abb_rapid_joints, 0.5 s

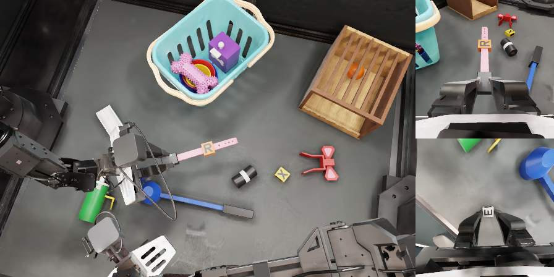R joints 24 54 -42 -15 71 65, -201 99 12, 15 22 -96, 81 -59 0, 39. L joints -22 4 54 99 42 -138, 1 91 71, 41 -71 -58, -86 -50 1, 23. Camera -115 -29 700, 28 8 -96, 24 -97 -1
T_ROB_R: MoveAbsJ [24.3,54.3,-42.1,-15.5,71.2,64.8], vmax, fine, tool0;
T_ROB_R: g_MoveTo 39.0;
T_ROB_L: MoveAbsJ [-21.6,3.9,54.4,99.4,41.5,-137.7], vmax, fine, tool0;
T_ROB_L: g_MoveTo 23.4;

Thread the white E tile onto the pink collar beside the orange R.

T_ROB_R: g_MoveTo 0.0;
T_ROB_L: g_MoveTo 0.0;
